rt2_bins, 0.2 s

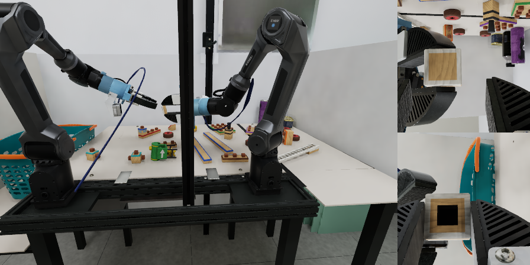R 238 3 178, 55 83 -13, 1 -17 -99, 31. L 242 52 198, 16 -88 -44, 98 17 2, 50. Camera -494 -54 318, 95 -8 -31, -9 -100 0

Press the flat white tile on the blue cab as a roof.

0 128 128 128 128 128 128 255 128 128 128 128 128 128 123
